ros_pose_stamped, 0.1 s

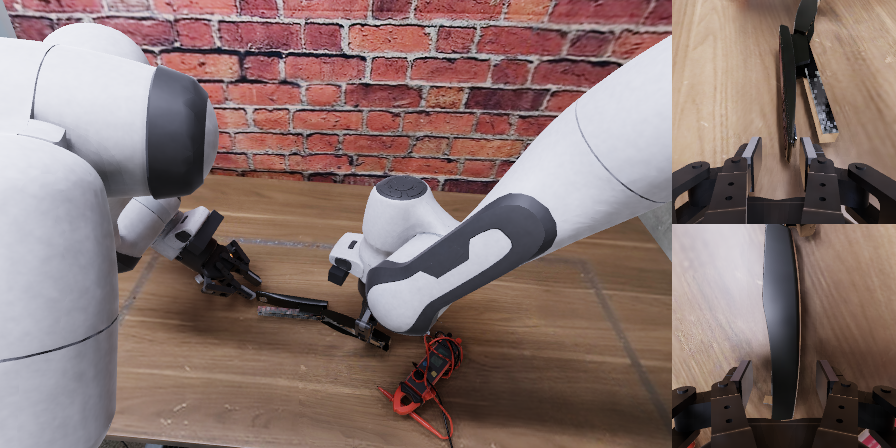R 412 -25 53, 0 3 -100, 91 -42 -2, 45. L 500 226 41, -13 -76 -64, -98 18 -1, 28. Camera -19 49 701, 74 0 -67, 3 -100 3
right_pose: {position: {x: 0.4117, y: -0.0250, z: 0.0528}, orientation: {x: -0.841, y: -0.540, z: -0.008, w: 0.015}}
right_gripper: {position: 0.0449}
left_pose: {position: {x: 0.4995, y: 0.2257, z: 0.0411}, orientation: {x: 0.576, y: -0.698, z: 0.277, w: 0.324}}
left_gripper: {position: 0.0276}

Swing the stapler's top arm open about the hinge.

right_pose: {position: {x: 0.4087, y: -0.0347, z: 0.0941}, orientation: {x: -0.839, y: -0.544, z: 0.000, w: 0.002}}
right_gripper: {position: 0.0450}
left_pose: {position: {x: 0.5023, y: 0.2570, z: 0.0764}, orientation: {x: 0.575, y: -0.700, z: 0.270, w: 0.328}}
left_gripper: {position: 0.0277}
